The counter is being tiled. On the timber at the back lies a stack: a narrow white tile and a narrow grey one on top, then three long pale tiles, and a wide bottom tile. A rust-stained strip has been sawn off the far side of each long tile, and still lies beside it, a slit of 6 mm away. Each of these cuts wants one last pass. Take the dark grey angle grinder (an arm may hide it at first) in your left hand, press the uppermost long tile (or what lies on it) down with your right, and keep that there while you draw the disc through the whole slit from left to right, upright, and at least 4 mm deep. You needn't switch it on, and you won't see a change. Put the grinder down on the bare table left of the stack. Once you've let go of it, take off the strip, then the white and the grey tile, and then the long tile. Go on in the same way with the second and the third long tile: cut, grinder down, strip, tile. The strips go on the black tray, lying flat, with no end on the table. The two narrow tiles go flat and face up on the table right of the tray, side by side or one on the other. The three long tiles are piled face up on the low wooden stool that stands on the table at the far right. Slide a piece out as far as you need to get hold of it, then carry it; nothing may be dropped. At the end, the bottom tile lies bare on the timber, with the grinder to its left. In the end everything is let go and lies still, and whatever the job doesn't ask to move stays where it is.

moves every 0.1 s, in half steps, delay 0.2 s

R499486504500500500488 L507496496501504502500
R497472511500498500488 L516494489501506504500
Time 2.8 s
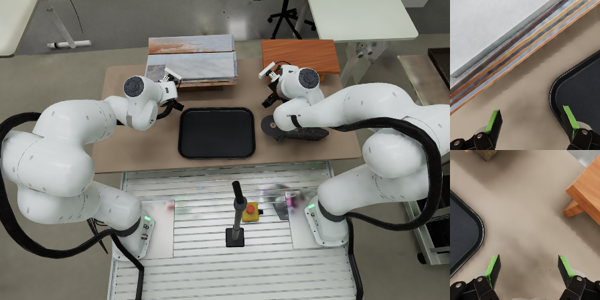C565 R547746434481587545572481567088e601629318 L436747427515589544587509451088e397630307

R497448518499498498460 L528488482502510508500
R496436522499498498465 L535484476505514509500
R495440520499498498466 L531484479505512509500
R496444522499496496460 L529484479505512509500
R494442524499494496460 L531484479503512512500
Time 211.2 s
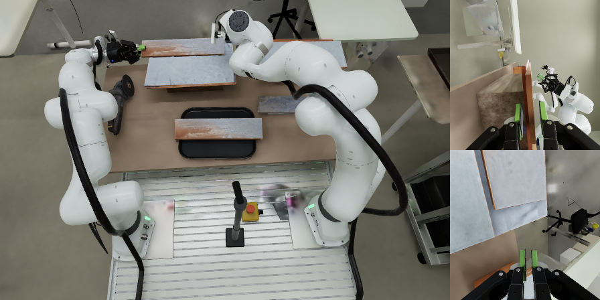C565 R514722492505580560506440580010e571646355 L400734496598500520500400500029e373688380

R561482466506510498500 L507498502500498500475
R559480467506510498508 L504500501500500500484
R559480467506510498508 L503500503500500500491
R560480469506510498506 L503500503500500500491
R562478468506510498500 L502496501500500500491
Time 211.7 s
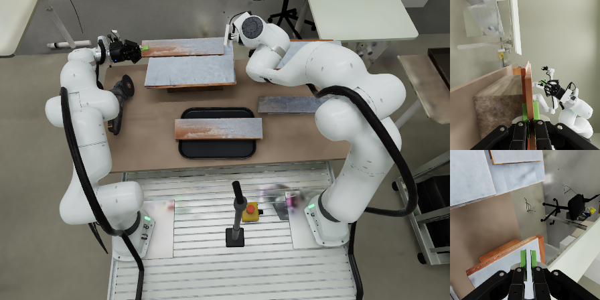C565 R530717484511577562513437576013e582637345 L403734497598500521500400500010e375687380

R562480468504510499500 L502494501
R560478469506510498500 L501490502499500498491
R560478469505510496508 L499474502501500496491
R562478468505510496508 L494456502502500493491
R562478470506510498506 L490446501502500491491
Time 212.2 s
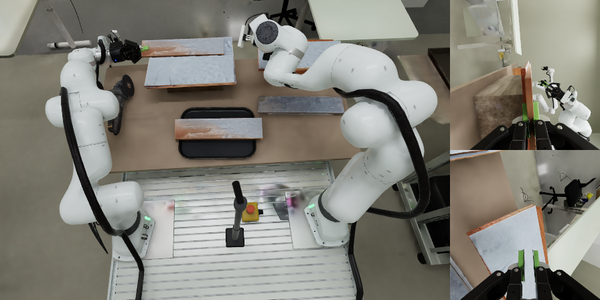C565 R546712475518575564519434572017e594632337 L403734497598500520500400500010e375686380

R562476470506510498500 L492452477500500492491
R562480468506510498500 L497456453502500491491
R554478472506510498500 L501462446
R534484482506506498505 L503472439
R516490491504504499505 L508482433
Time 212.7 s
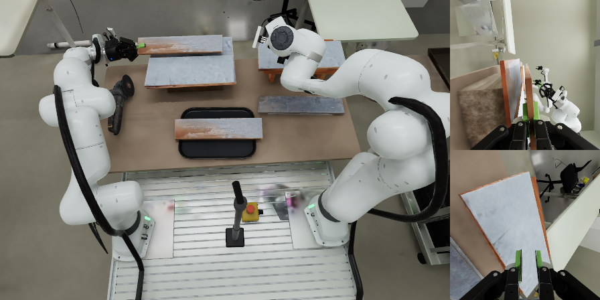C565 R562707467524572565525431568024e606630328 L401726491598496521496400499010e375679377

R510494497 L510488426
R508494500 L510488426
R504494501 L511488428
R500496500 L512490426e501448460
R501496502 L511490428e499452459
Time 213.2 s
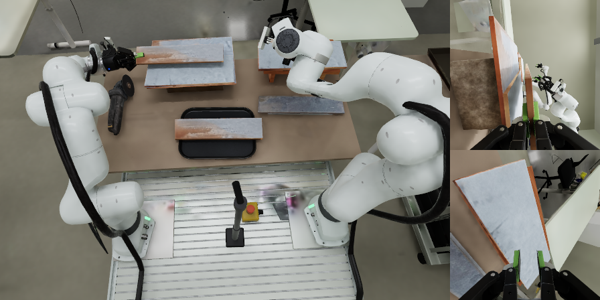C565 R566705465526571565527430566029e610630325 L403724474598496521496400499010e378664369

R502496501 L508490427
L509490429
L511490428
L511490428
L508490427
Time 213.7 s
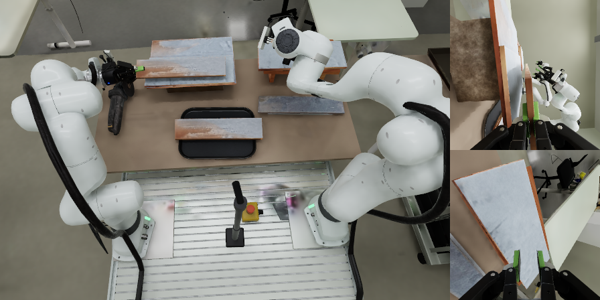C565 R566705465526571566526429566029e609630325 L405725458598496521496400499010e379654361

L510490426
L509488429
L509488429
L511490428
L513490428
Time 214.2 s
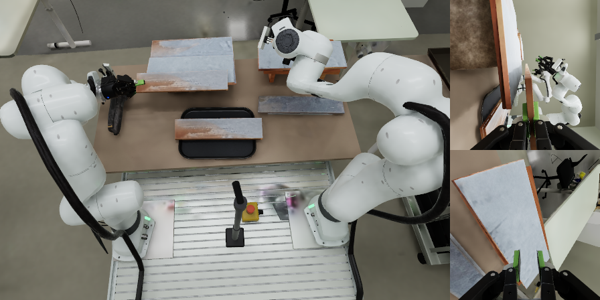C565 R566705465526571566526429566029e609630325 L407726437598496521496400499010e381645350

L511490430
L526490439501500502491
L542490444499502504491
L548490455500502506491
L552490464502500506491
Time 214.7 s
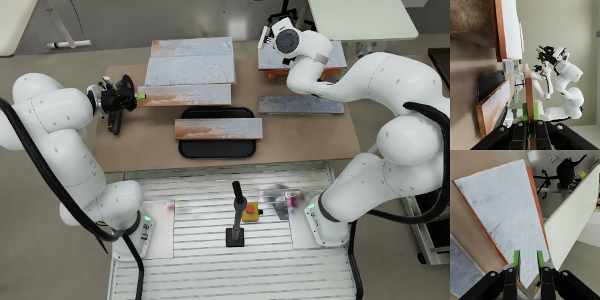C565 R566705465526571566526429566029e609630325 L412727420598498520498400500010e384639340

L554492470500500506491
L568492468500500506491
L569490472500500508491
L563492472500498508491
L562490470498500509491
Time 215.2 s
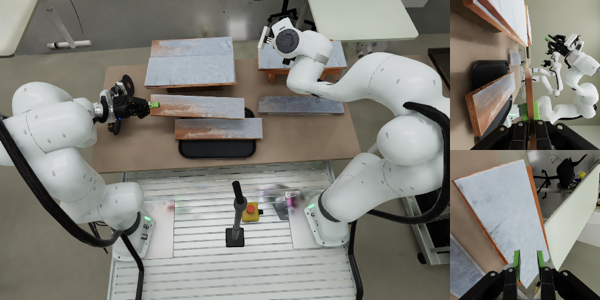C565 R566705465526571566526429566029e609630325 L425728411598506518506400500010e389633328

L565490471500500506491
L563492474500500508491
L556492478500498506491
L537490485
L519502495
